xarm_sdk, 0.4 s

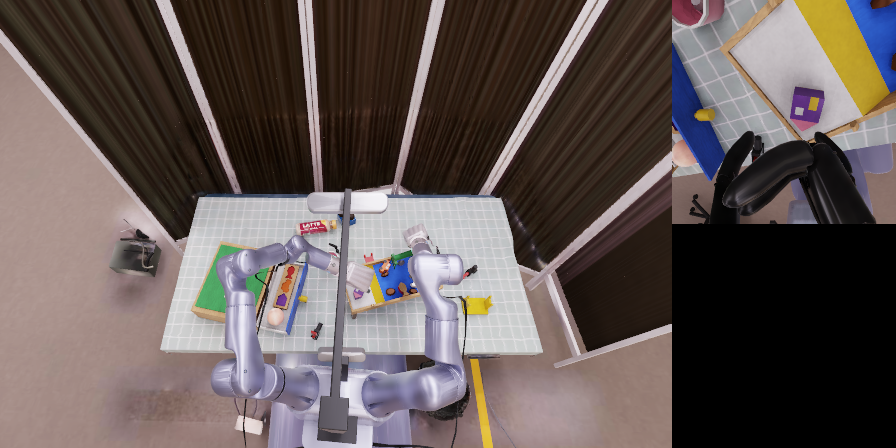R 477 -257 189, -28 5 -96, 94 24 -26, 20, tips -27 95 105, -49 112 132, -43 80 79, -55 82 65, -70 76 55. L 352 -41 165, -14 20 -97, -33 -93 -15, 56, tips 30 85 123, 51 127 140, 44 69 83, 55 73 67, 70 70 57. Camera -106 -2 1348, 51 3 -86, 4 -100 -1
right.set_servo_cartesian([477.1, -257.0, 188.6, -165.0, -6.4, 102.7])
right.set_gripper_position(168)
right.move_thumb(-27.1, 94.6, 105.3)
right.move_index(-48.6, 112.1, 132.1)
right.move_middle(-42.5, 79.6, 79.0)
right.move_ring(-55.0, 81.6, 65.1)
right.move_little(-70.4, 76.5, 54.6)
left.set_servo_cartesian([351.6, -40.9, 165.5, -171.4, 11.7, -17.8])
left.set_gripper_position(478)
left.move_thumb(30.1, 84.9, 123.0)
left.move_index(50.9, 127.2, 139.7)
left.move_middle(44.2, 69.3, 82.8)
left.move_ring(55.0, 72.7, 66.6)
left.move_little(70.5, 70.4, 56.9)

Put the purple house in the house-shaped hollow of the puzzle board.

right.set_servo_cartesian([477.2, -257.0, 188.6, -165.0, -6.4, 102.6])
right.set_gripper_position(0)
right.move_thumb(-27.3, 94.5, 105.7)
right.move_index(-48.5, 111.7, 132.0)
right.move_little(-70.3, 76.5, 54.5)
left.set_servo_cartesian([345.9, -54.4, 159.9, -172.6, 11.8, -22.5])
left.set_gripper_position(452)
left.move_thumb(30.1, 84.9, 123.1)
left.move_index(50.9, 127.2, 139.8)
